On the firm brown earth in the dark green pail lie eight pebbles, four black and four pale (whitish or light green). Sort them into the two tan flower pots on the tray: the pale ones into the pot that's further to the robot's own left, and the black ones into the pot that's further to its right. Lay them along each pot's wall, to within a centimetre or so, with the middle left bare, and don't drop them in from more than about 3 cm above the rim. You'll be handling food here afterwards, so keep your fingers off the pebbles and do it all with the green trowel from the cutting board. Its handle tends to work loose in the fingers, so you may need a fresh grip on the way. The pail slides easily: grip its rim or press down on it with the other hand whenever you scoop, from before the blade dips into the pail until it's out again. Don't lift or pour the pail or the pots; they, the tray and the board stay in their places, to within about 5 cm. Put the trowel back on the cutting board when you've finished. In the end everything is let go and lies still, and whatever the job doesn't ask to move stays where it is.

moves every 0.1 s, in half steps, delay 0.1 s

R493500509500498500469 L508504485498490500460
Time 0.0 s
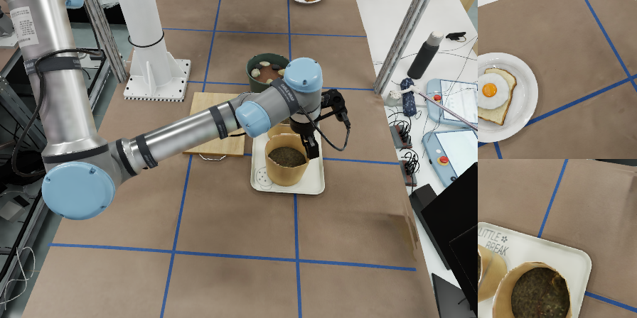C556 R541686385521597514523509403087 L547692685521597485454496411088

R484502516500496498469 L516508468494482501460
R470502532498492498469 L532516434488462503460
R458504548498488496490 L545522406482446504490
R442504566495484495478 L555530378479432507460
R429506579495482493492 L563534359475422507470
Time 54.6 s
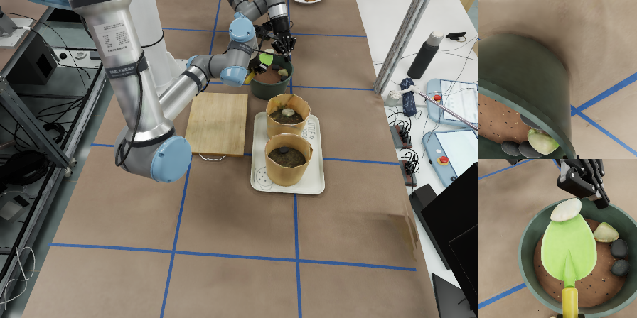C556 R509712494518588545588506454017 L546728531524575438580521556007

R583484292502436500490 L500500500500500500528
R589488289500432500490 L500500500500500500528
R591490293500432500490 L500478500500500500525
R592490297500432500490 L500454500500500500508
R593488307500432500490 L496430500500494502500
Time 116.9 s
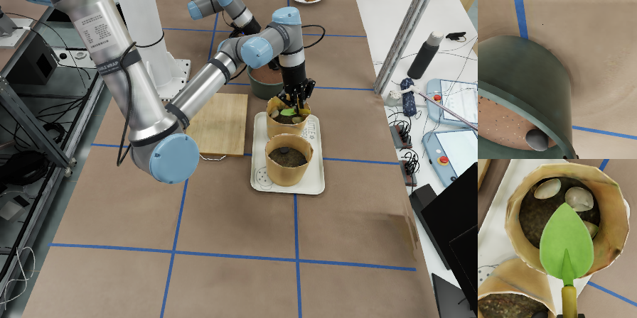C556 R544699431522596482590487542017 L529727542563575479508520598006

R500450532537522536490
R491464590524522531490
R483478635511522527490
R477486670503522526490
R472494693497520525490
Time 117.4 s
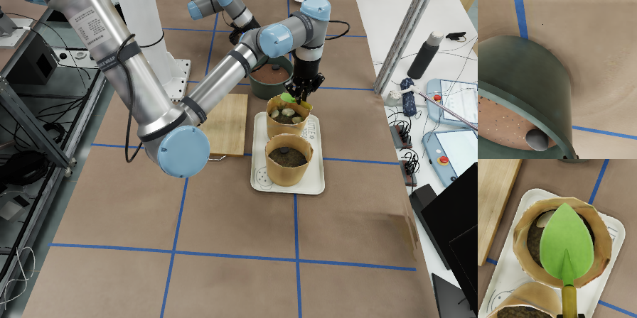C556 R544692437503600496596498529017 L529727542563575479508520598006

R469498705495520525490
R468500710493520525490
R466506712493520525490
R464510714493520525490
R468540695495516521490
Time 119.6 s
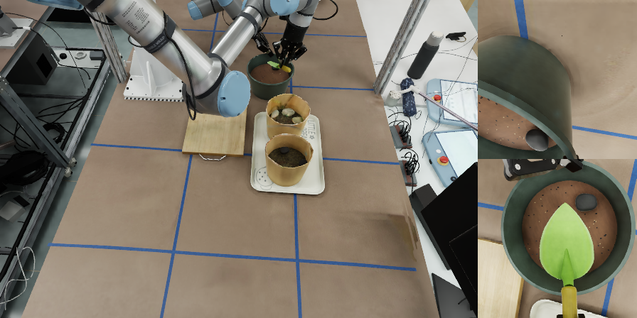C556 R535705494481598493597520512017 L529727542563575479508520598006

hold
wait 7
R498520500
R498540500498502502490
R496562500
R496582500496504502490
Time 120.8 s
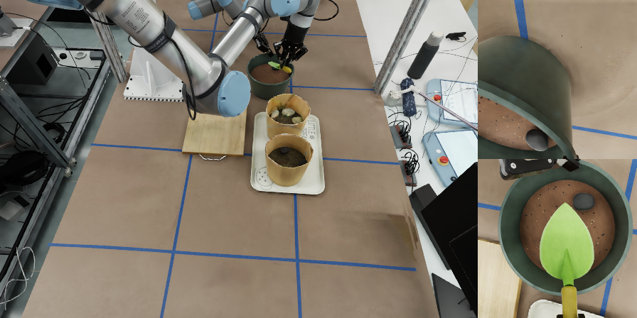C556 R536706494481598493597520511017 L529727542563575479508520598006

R496576499
R496568499
R503550506500502502490
R508536513504500501490
R515526522506500503490
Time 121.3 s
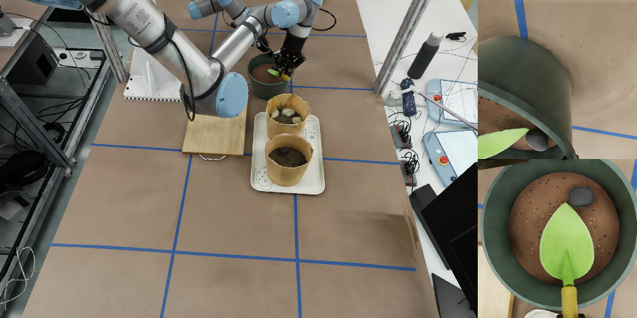C556 R536716495480598492597521510017 L529727542563575479508520598006

R518520530508500503490
R523514535508500503490
R525512535508500503490
R527512535508500503490
R526510533508500501490
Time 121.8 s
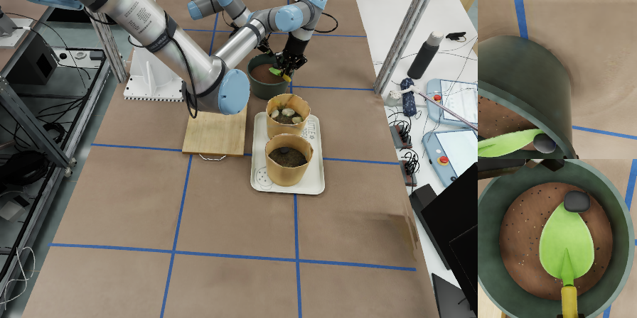C556 R539719499478597496597522510017 L529727542563575479508520598006

R524508529508500501490
R519506524506500501490
R516506512513496494490
R510508501519492488490
R509506495527486474490
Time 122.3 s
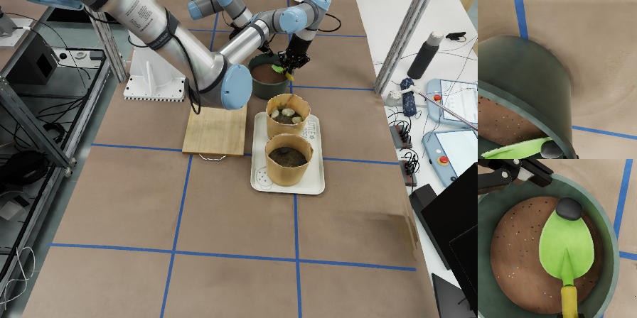C556 R542721503478598500597522512017 L529727542563575479508520598006

R506504487532482464490
R506496485537480459490
R504492481543482458490
R497494478548486468490
R491496473554490479490
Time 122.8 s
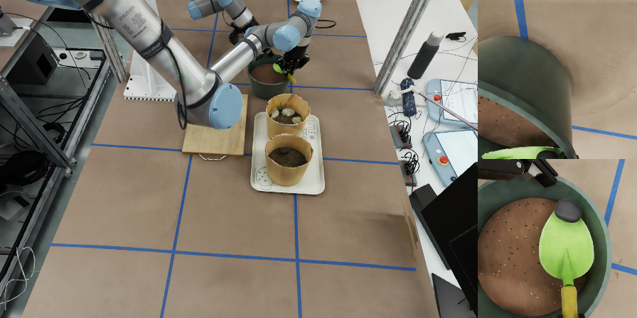C556 R544721502494599516597502522017 L529727542563575479508520598006

R488494469549494490490
R488490465546496498490
R489490473532498500490
R491494479520500501490
R494498485510500501490
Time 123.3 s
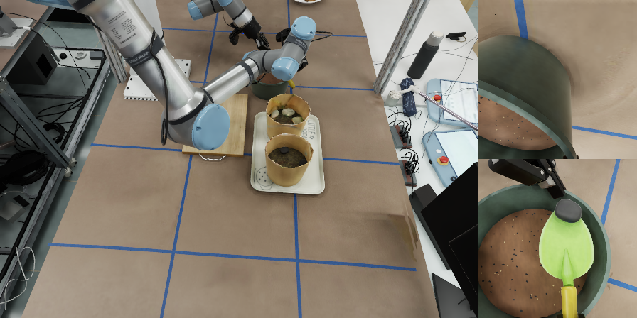C556 R542720499499592539596490525017 L529727542563575479508520598006

R497500490
R499500492
R499502494
R501502496
hold
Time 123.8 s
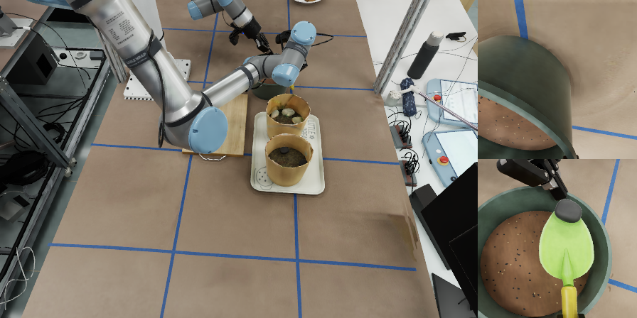C556 R541720497499591542596489524017 L529727542563575479508520598006

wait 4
R500484498502500502490
R500468496504500501490
R496446470508506503490
R493426444510510503490
R489434399508518503490
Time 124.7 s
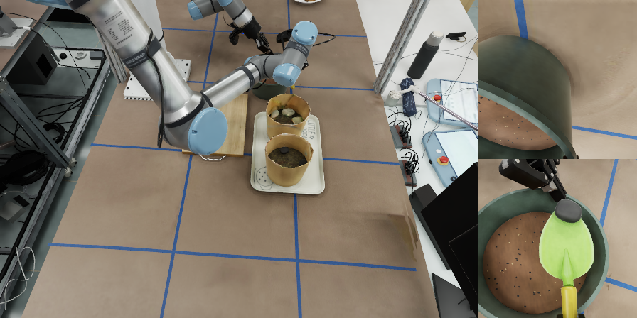C556 R542717496499590544597490523017 L529727542563575479508520598006

R485444361506522501490
R481462329504528501490 L500500500500500500529
R478474309502532500490 L500500500500500500529
R477482297502534500490 L500500500500500500529
R474486294500536500490 L500500500500500500529
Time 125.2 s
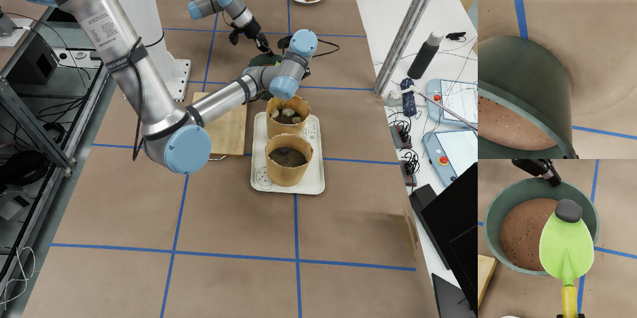C556 R540710474504589546599490511017 L529727542563575479508520598008

R474488292500536500490 L500478500500500500524
R474490292500536500490 L500456500500500500508
R474490294500536500490 L502422516502498504500
R475490296500536500490 L504396534507496505500
R475490298500536500490 L507392574516490512540
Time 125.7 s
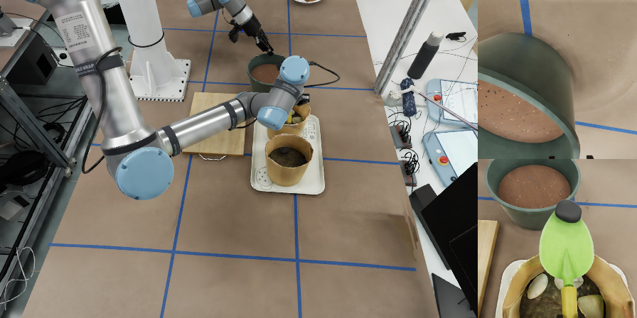C556 R537709443512589544599490492017 L529723542563575479508520598034

R475492298500536500490 L509398608523484519540
R475492300500536500490 L510410632529478525540
R475492302500536500490 L510418646531476526540
R476492306500536500490 L506434630527478523540
R476492307500536500490 L506446612525482519530
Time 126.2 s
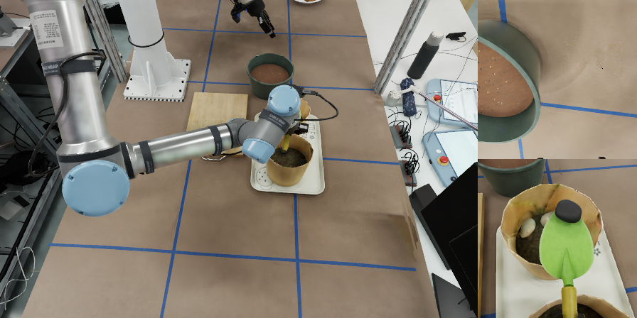C556 R533708412520589541596490473017 L531709557556583493499509600065

R478496321498534500490 L504462578516486514515
R482496337498530500490 L502476548511492509514
R487508377489524507490 L501486526505496505510
R493520410482518514490 L501492512
R498526448470512522490 L501494506
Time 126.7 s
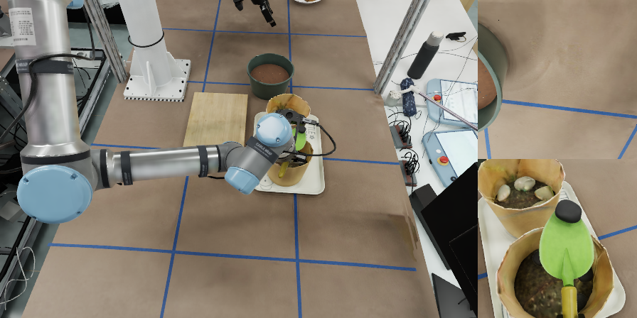C556 R531707386526590535590491458017 L531703568550587504492500600087

R503528475463508525490 L502496504
R508518497457504526490
R508510513453500526490
R509506521455502530490
R507502525458502531490
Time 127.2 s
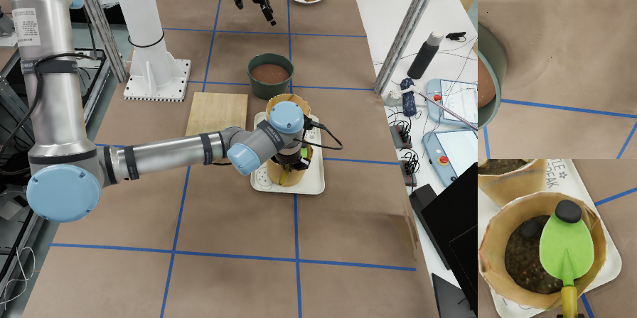C556 R531711382516597516589493455017 L531703569550587504492500600087

R505502526464506535490
R505502528468508536490
R505502526476510537490
R505504524482512536490
R504506520488516536490
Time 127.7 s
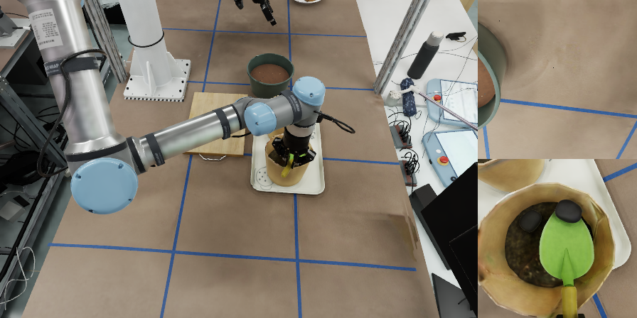C556 R533711385498600497588500453017 L531703569550587504492500600087

R502506518494516535490
R502506518498518532490
R502506516500518530490
R495498509497514523490
R488492501492508517490
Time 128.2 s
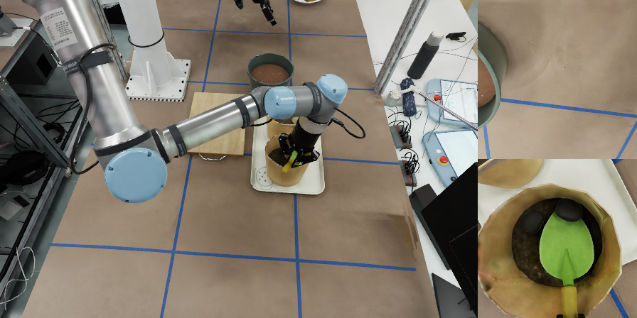C556 R533713387480598495582514445017 L531703569550587504492500600087

R482474502478504517490
R478458505466502520490
R472456503466500518490
R468456502470500516490
R474466499479500511490
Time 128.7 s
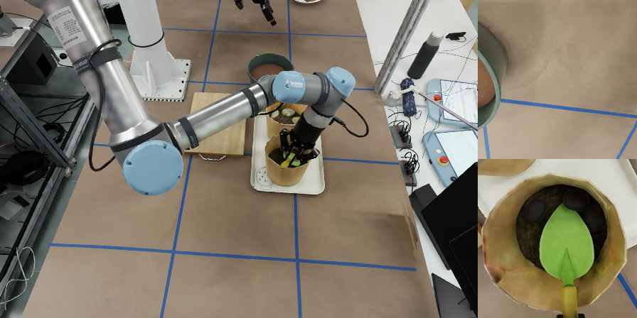C556 R530709386470594485579515440017 L531703569550587504492500600087

R480478500487498508490
R488488501492498503490
R495494505
R499498504
R499498506
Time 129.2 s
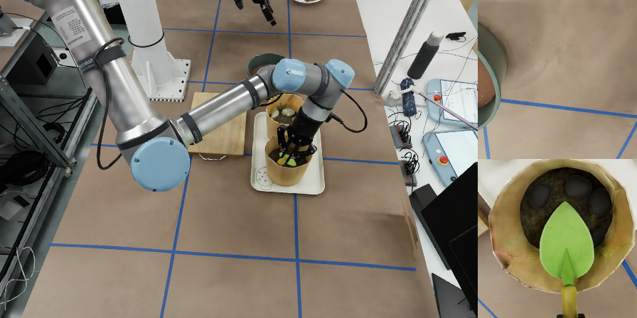C556 R528706386467592478578514439017 L531703569550587504492500600087

R501500506
R500500504
hold
hold
hold
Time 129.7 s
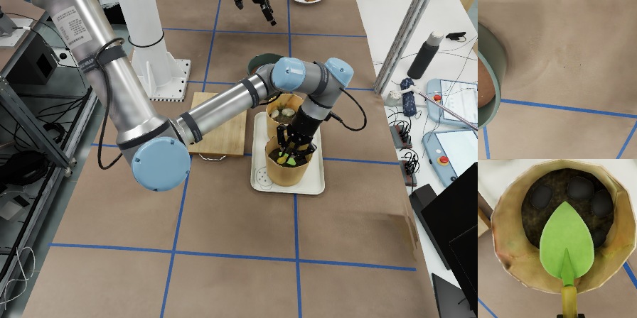C556 R528705386467592477579513440017 L531703569550587504492500600087

hold
R498492496501494494490
R495484493500486486490
R490468481505476473490
R486454471507468463490
R481440462521470455490
R478428454532474450490
R470434469538482451490
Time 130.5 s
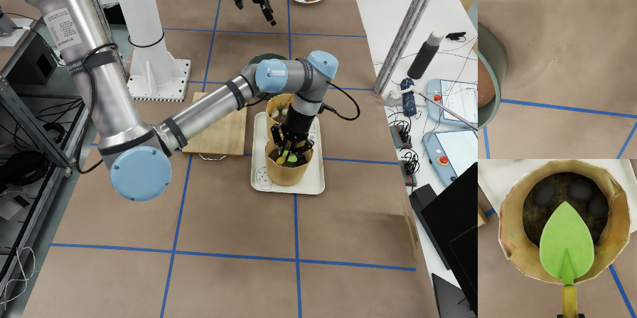C556 R526701384483596478587504450017 L531703569550587504492500600087

R462442485543486454490
R437470532541496461490
R418496571540502467490
R397520612539508471490
R382538640539512475490
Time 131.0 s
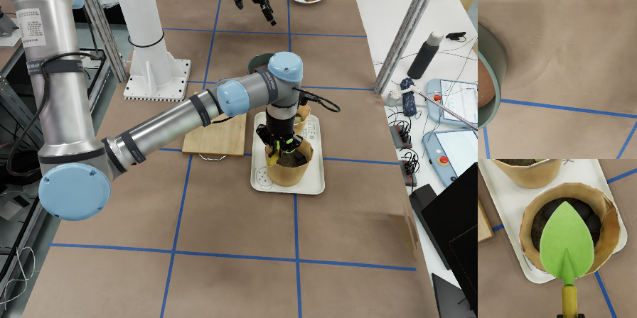C556 R520695385507600498589493455017 L531703569550587504492500600087

R374546657539514477490
R370550667539516477490
R368554674539516477490
R369554678539516477490
R371564679538514479490
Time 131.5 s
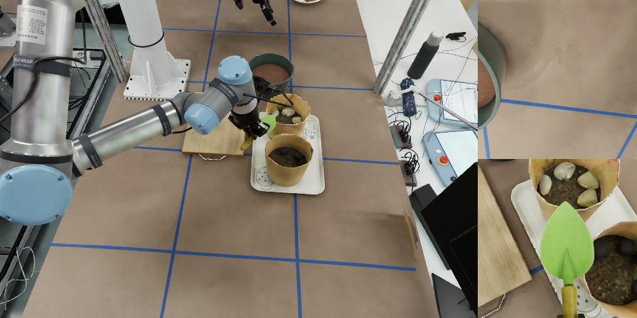C556 R502702408521596517585491448017 L531703569550587504492500600087

R375572681534514482490
R381588678528512484490
R387600675523510489490
R394616666515506492490
R399626658510504497490
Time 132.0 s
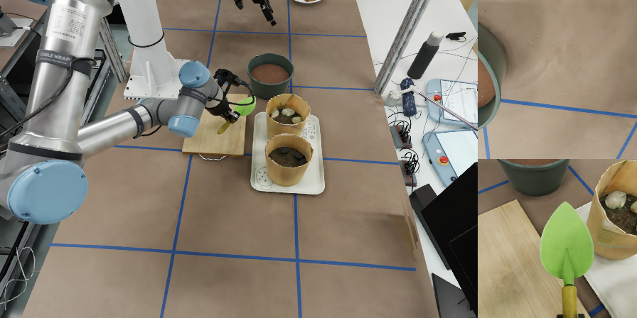C556 R484714436531590530580492441017 L531703569550587504492500600087

R408632649
R413630640
R431622611
R446614583
R466596551
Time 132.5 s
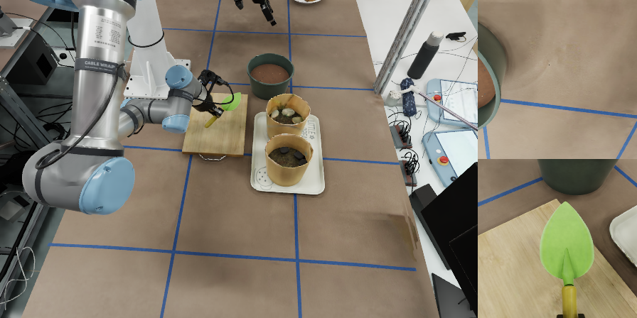C556 R471733458532589533580493440017 L531703569550587504492500600087

R479580529
R490556513
R497536504
R498520500
R500512498
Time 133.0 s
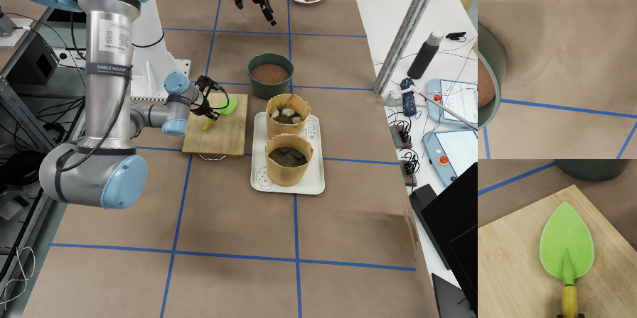C556 R467744463532589533580493440017 L531703569550587504492500600087

R500506498
R500504498
hold
hold
hold
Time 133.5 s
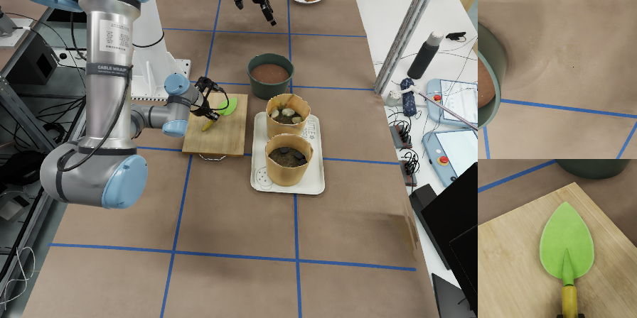C556 R467745463532589533579493440017 L531703569550587504492500600087

hold
R502500500500500500523
R500500500500500500523
R500500500500500500523
R500500500500500500523
R500500500500500500521
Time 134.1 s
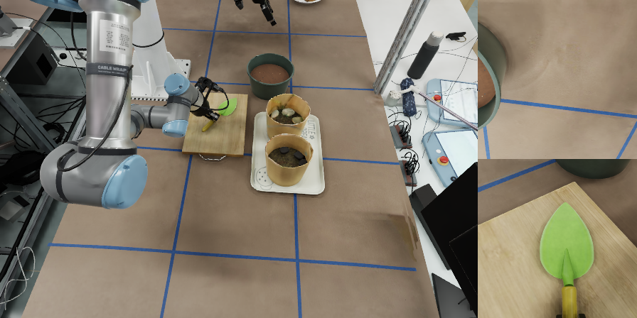C556 R467745463532589532579493440026 L531703569550587504492500600087

R500500500500500500505
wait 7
R500478500
R500456500
R500412500500500500540
R502376498500500498540
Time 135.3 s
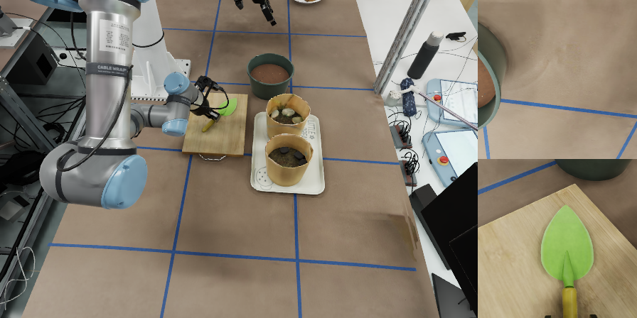C556 R467743463532589533579493440040 L531703569550587504492500600087

R502348498500500498540
R502330498500500500540
R502346498500500500539
R500366498500500500525
R500408498500500500510
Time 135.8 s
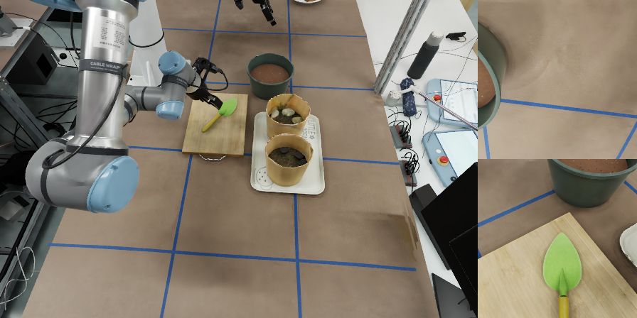C556 R467722463533589533579493440078 L531703569550587504492500600087

R500442498500500500508
R500468498
R500484498
R502492498
R502494498
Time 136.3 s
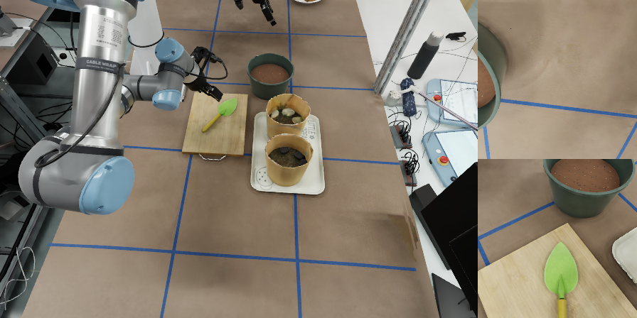C556 R467713463533589533579493440087 L531703569550587504492500600087

R502496498
hold
hold
hold
hold
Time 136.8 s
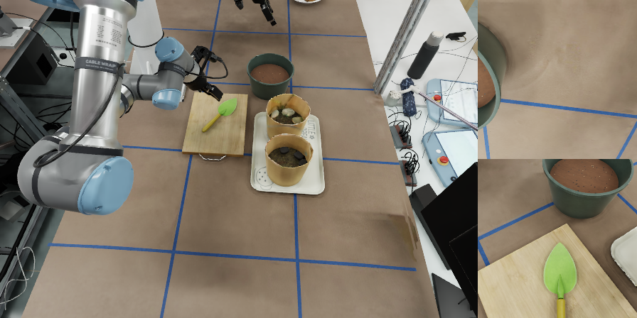C556 R467712463533589533579493440087 L531703569550587504492500600087

hold
hold
hold
hold
hold
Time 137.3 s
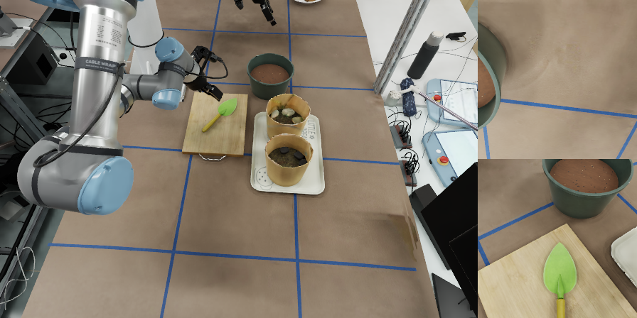C556 R467712463533589533579493440087 L531703569550587504492500600087

hold
hold
hold
hold
hold
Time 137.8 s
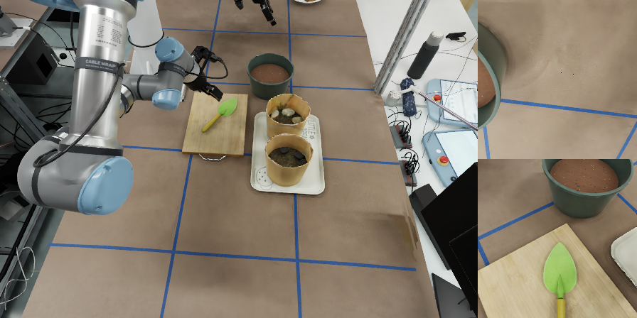C556 R467712463533589533579493440087 L531703569550587504492500600087

done
